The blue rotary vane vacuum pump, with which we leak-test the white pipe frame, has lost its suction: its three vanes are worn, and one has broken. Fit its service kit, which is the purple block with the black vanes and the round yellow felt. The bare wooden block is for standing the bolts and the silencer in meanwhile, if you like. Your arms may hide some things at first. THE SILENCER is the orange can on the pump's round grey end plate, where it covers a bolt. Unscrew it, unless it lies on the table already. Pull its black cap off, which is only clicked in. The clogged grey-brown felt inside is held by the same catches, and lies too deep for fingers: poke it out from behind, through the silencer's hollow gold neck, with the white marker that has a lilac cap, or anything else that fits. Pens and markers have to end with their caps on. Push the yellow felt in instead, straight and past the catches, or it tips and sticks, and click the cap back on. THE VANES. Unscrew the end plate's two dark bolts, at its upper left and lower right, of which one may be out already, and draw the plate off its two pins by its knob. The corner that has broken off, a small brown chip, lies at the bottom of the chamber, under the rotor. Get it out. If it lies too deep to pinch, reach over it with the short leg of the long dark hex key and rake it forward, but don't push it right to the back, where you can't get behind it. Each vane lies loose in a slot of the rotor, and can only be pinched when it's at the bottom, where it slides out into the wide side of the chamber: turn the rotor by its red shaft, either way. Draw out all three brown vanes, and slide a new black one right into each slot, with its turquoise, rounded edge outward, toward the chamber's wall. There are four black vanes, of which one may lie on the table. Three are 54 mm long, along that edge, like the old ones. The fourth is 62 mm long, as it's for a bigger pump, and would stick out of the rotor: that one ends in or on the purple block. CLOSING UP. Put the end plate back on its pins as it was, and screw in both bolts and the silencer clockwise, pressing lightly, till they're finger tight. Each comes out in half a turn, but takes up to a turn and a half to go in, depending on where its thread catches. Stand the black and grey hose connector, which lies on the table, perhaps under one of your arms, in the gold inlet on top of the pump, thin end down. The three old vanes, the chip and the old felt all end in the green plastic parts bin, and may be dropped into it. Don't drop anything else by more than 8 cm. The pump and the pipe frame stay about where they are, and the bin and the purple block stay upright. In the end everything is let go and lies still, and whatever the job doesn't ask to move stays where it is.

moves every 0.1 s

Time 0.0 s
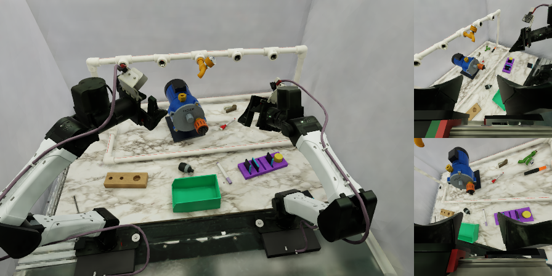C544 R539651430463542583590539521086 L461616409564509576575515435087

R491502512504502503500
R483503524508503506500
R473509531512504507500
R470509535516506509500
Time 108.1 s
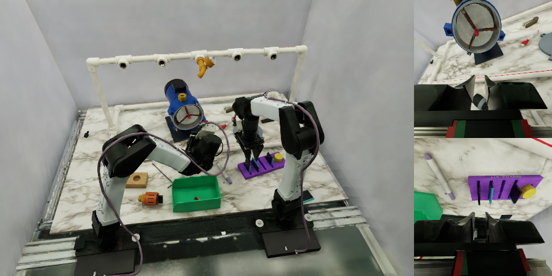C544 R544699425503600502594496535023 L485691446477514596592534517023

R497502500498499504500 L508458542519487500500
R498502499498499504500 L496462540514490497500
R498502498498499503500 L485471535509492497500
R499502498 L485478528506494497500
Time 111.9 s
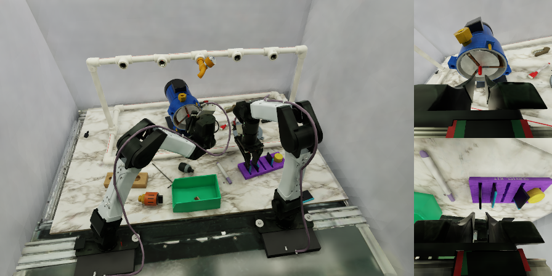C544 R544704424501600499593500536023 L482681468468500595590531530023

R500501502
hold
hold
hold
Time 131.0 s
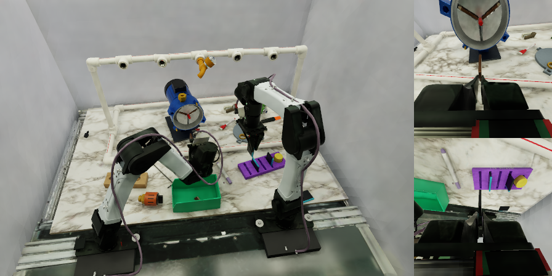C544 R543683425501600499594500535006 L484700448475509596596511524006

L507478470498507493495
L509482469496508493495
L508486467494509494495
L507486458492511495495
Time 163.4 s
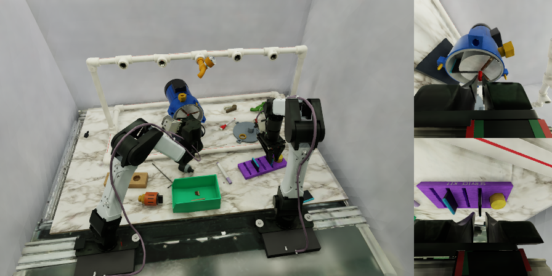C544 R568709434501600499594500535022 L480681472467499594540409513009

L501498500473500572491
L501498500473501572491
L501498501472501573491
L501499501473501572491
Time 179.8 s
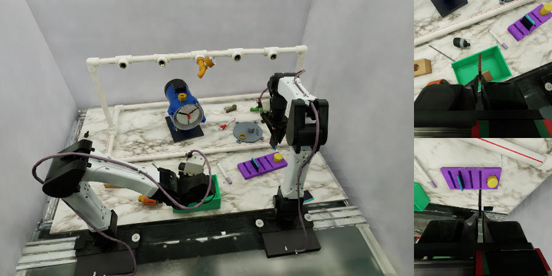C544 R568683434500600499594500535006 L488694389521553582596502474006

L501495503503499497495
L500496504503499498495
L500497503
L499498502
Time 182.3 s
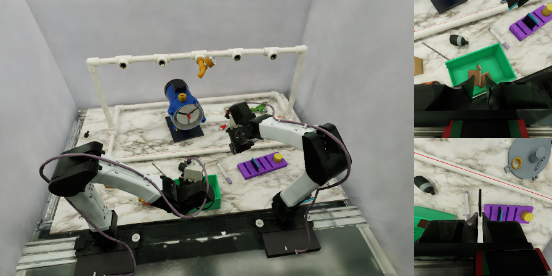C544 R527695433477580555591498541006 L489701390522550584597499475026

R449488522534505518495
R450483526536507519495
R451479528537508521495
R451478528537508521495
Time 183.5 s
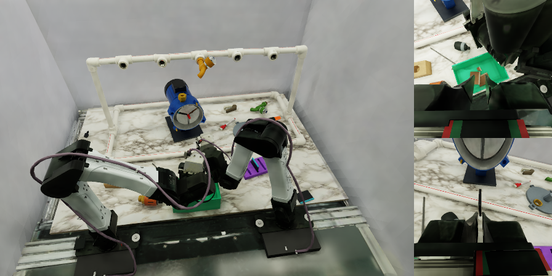C544 R492705441466519592593491536006 L489691390522550584597500475026

R480457535517504517495 L498491500
R486464528513503514495 L501489500
R490472522510502511495 L502489500
R491476518507501509495 L503489500
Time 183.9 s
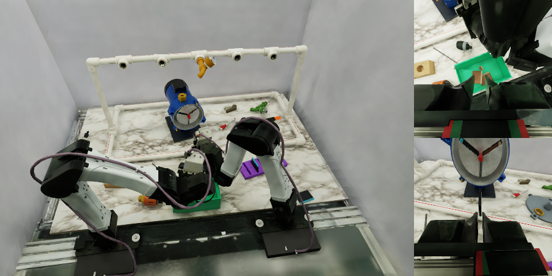C544 R489701448468509594594494532006 L488691390520551584597502475026

R491479519506500508495 L503490500500500497500
R491480518506500508495 L502493500
R492483516505499506495 L501496500
R492485514504499506495
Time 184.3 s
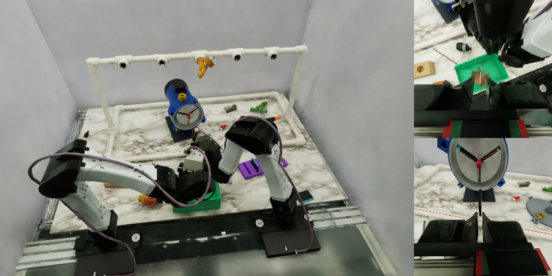C544 R488700452469507595595496531006 L488689390522550584597500475026

R492484513504499506495
R492484513504499505495
R493487511504499505495
R494489508503499504495
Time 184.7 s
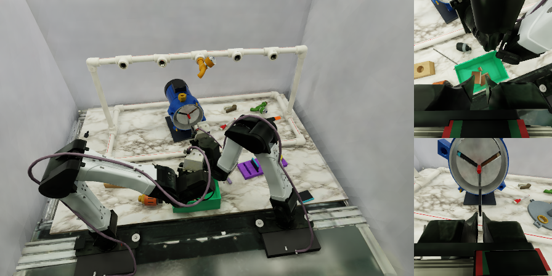C544 R487699455469505595595497531006 L488689390522550584597500475026

R495490506503499504495
R496488505503499504495
R496487505504499505495
R496487505504499505495
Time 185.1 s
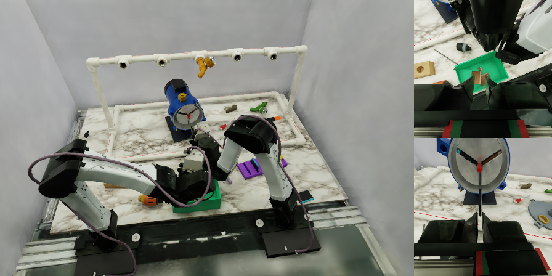C544 R486699455469506595595496532006 L488689390522550584597500475026

R496486505504499505495
R496486505504500505495
R497487503504500504495
R498490502503500503495
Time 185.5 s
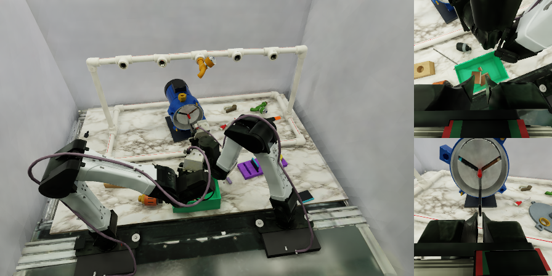C544 R486697456468503595595498532006 L488689390522550584597500475026

R499495500
hold
hold
hold
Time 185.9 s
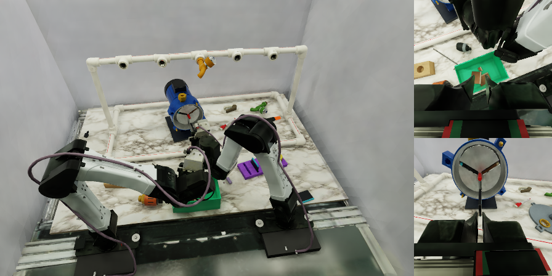C544 R485695456468501595595499532006 L488689390522550584597500475026

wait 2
R499502505
R498502509500499499495
R497502512500498499495
R498504511499498498495
R497504509499498498495
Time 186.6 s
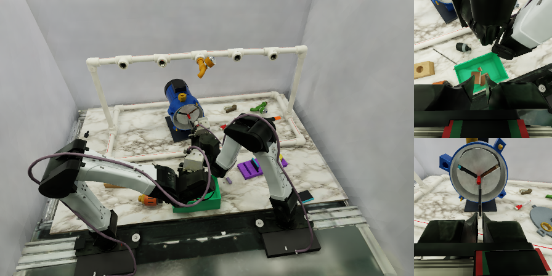C544 R485695460468499595595500532006 L488689390522550584597500475026

R496505507499498498495
R496506507498498497495
R497507508498499497495
R498507507498499497495
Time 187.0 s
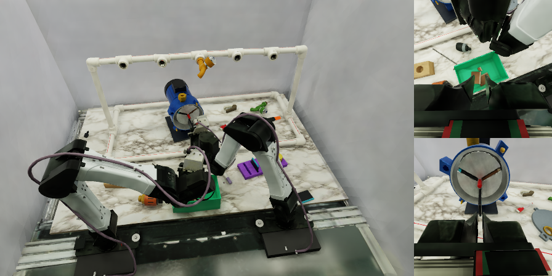C544 R484694462467499594594500533006 L489689390522550584597500475026

R499507504498499497495
R500508501498499497495
R500508500498500497495
R501507500498500497495
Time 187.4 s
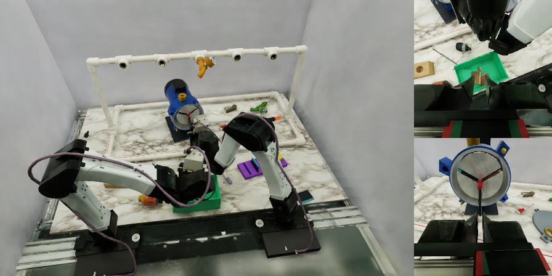C544 R483694463466499594594500534006 L489689390522550584597500475026

R501508500498500497495
R501506500498500498495
R500504500
R500502500
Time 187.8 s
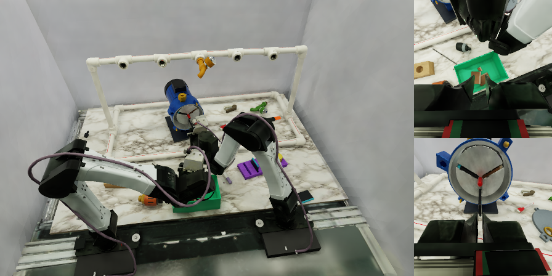C544 R483696463466501594594498534006 L489689390522550584597500475026

hold
hold
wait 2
R499498502
R499498503500501500495
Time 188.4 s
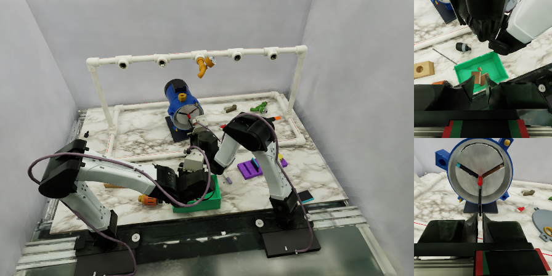C544 R483696463466501594594498534006 L489689390522550584597500475026

R499498502
hold
hold
hold
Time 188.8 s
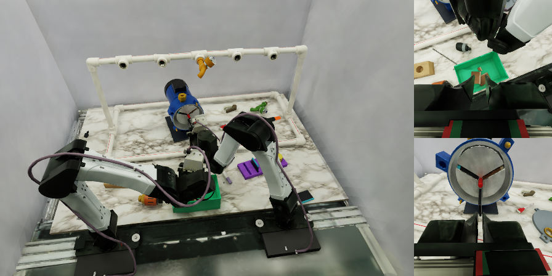C544 R483696463466502594594498534006 L489689390522550584597500475026

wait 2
R500500503
R498500506
R498500506
R498501508
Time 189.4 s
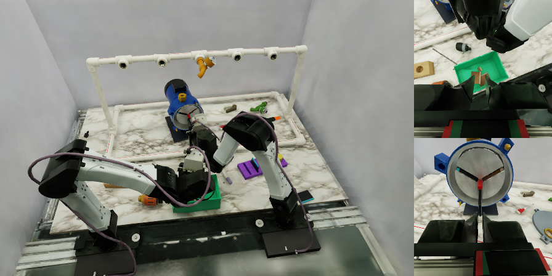C544 R483695465467501595594498533006 L489689390522550584597500475026

R497502508
R497503507
R497503508
R497504508
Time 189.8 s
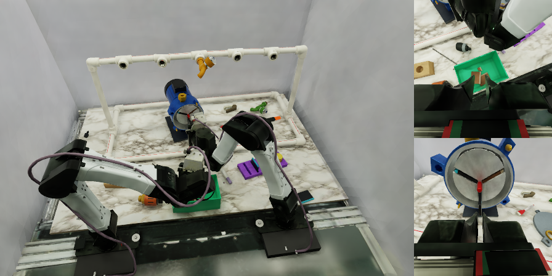C544 R482695467468501595595498532006 L489689390522550584597500475026

R497503507
R497504507
R497504507
R497504507
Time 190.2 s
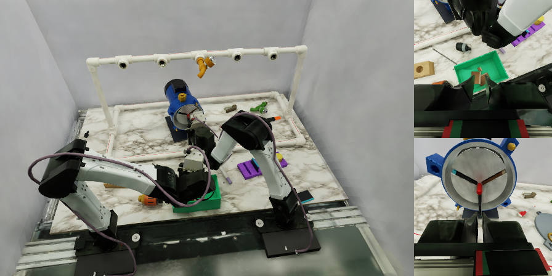C544 R481696469468501595595498532006 L489689390522550584597500475026

R497504508
R497503508
R497503508
R497503508
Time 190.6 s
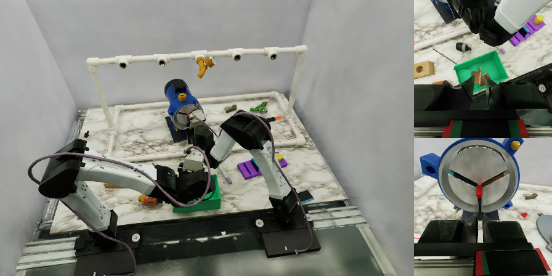C544 R481696471468501595595498532006 L488689390522550584597500475026

R497503508
R497503507
R497503508
R497503508
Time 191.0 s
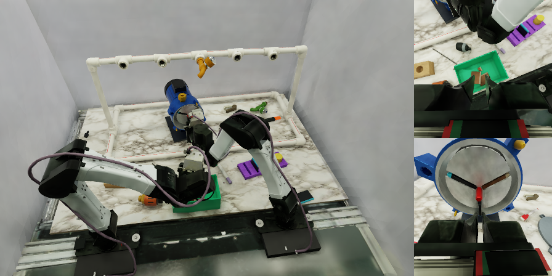C544 R480697473468501595595498532006 L488689390522550584597500475026

R497503507
R497502508
R497502508
R497502508
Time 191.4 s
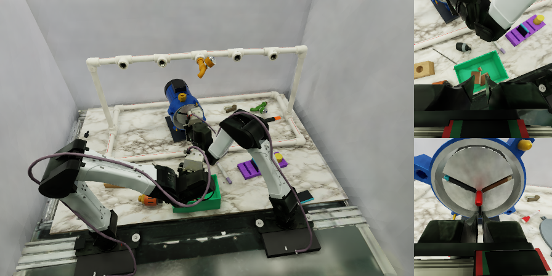C544 R479697476468501595595498532006 L488689390522550584597500475026

R498502505
R499503502
R499502501
R499502501
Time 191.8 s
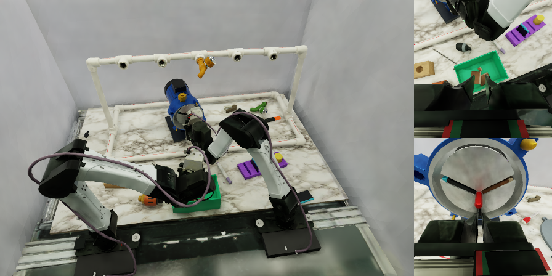C544 R479697477468502595595498532006 L488689390522550584597500475026

R499502501
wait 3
R499500501500500500514
R500500501500500500511
R500500501500500500510
hold
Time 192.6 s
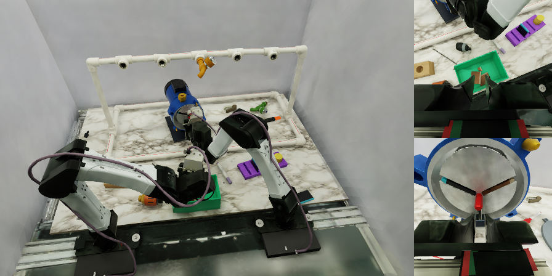C544 R478697477467501595594498533017 L488689390522550584597500475026

R501502498
R501502498
R501501498
R501501498
R501501498
R501501498
R506502484
R511502470
R512500470
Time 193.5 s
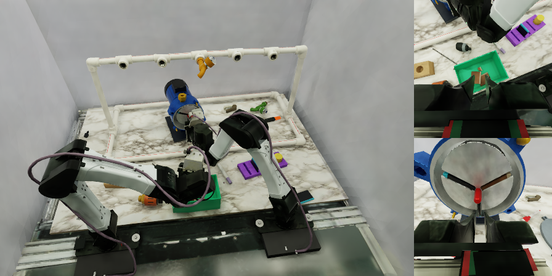C544 R480699473467502594594497533017 L488689390522550584597500475026

R517499465496501498500
R520490466495501499500
R524480464495502501500
R528475470490502500508
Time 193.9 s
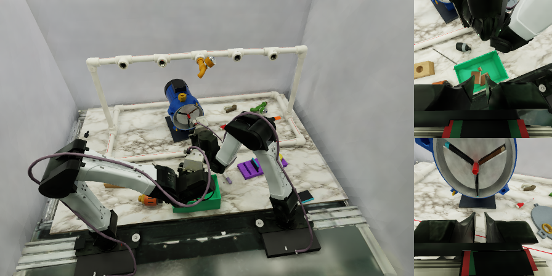C544 R486702463467510594594494534017 L488689390522550584597500475026

R531480477484502498508
R536489482478501494506
R539497484474501492500
R542508483470500489500 L500498511503496497500
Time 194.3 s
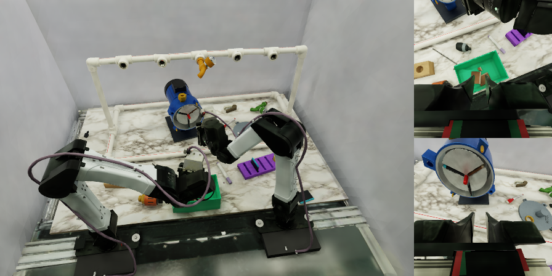C544 R496691458469524592595498533024 L488689390522550584597500475026

R542516479467499487500 L499497522505493494500
R539514477467498488500 L500495536509488491500
R536507478469498489500 L499492547512484489500
R526504480477499493500 L501490539512487491500
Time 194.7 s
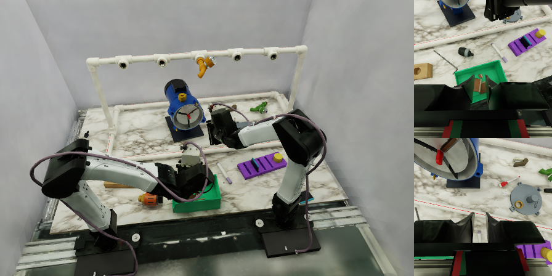C544 R506693455473549582594497533024 L488689397518546587598494483026

R526502480477499493500 L502489539513487490500
R528501478476499493500 L502487541514486490500
R525496484481499495500 L501488536513487491500
R527490484481500495500 L499489541513485491500
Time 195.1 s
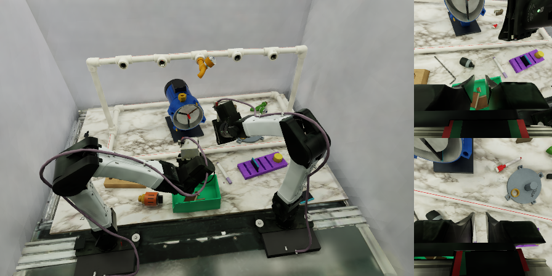C544 R515695451477568570594497534024 L488688408510537592599487494026

R529491481480499494500 L499487542514485489500
R523491484483498495500 L499488536512487491500
R527491483481498494500 L498487540513485490500
R530494479479498493500 L500484541514484489500
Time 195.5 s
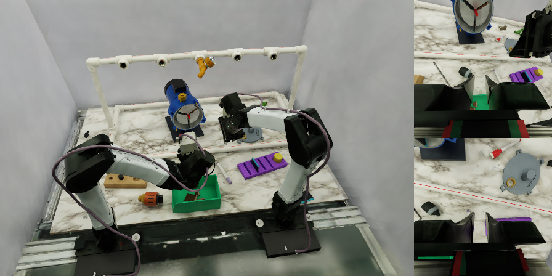C544 R523693448482580556594498533024 L488688420500527596598479506026

R525495481482498494500 L500485535513487490500
R528497481480498493500 L500482540514485488500
R530502477476497491500 L503475543516485486500
R525502480479497492500 L505476537514487487500
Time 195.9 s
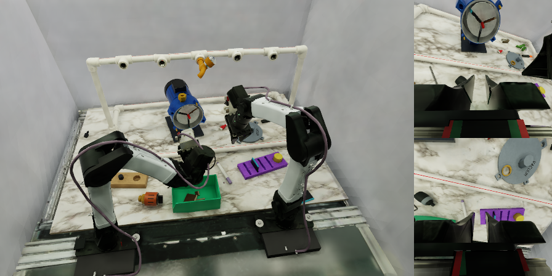C544 R529691446486588545594499533024 L487688429491519598595472514026

R529499480478498492500 L503477541514485487500
R531498476476497492500 L503475542515484486500
R526497480479498494500 L504476537513487487500
R527498479479498493500 L499480540512487488500
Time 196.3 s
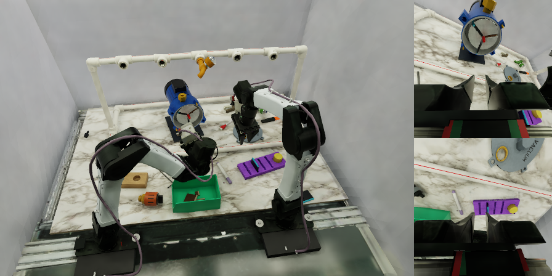C544 R539690443492596527594498533024 L487686441478509597589460524026

R526498475478497493500 L496481540511489489500
R525496477479497494500 L497481541510490490500
R524507479481498495500 L494484541508493493500
R521516479483498495500 L494486537506496495500
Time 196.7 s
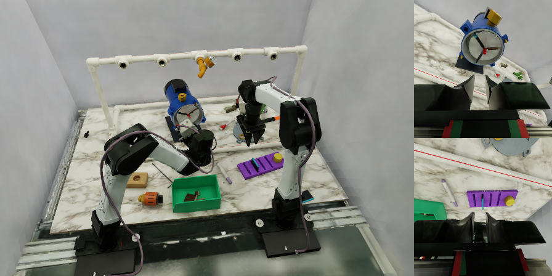C544 R545690440498599512594498534024 L484684453469504595583452529026

R517522481484498496500 L495487534505498496500
R511518483487498497500 L500489525504500497500
R508519484490499498500 L503491521503502498500
R505517485492499499500 L505492519502503499500
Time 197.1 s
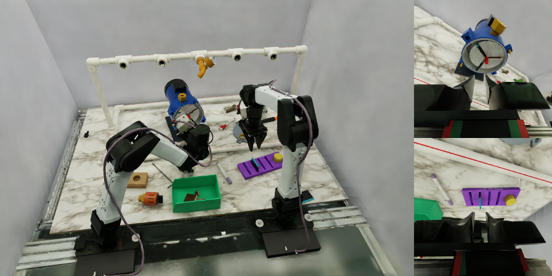C544 R548696438500600504594499535024 L481683459466503594581450531026

R504517487494499499500 L506492520502503499500
R503516492496499500500 L504492520502502499500
R502515494496500500500 L504493517502502499500
R502515494497500500500 L505493516502503499500
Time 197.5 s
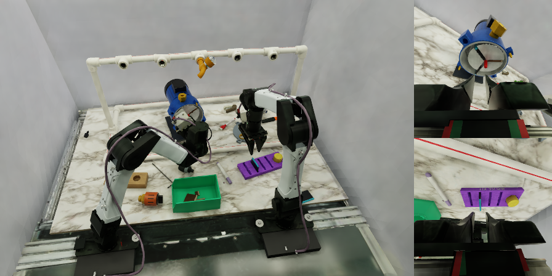C544 R548699437500600502594499535024 L480683463466503594581451531026

R502515494496500500500 L505493516502503499500
R502515493496500500500 L505492517502503498500
R502512494496500500500 L505492515502502498500
R502509493496500500500 L506492511502502498500
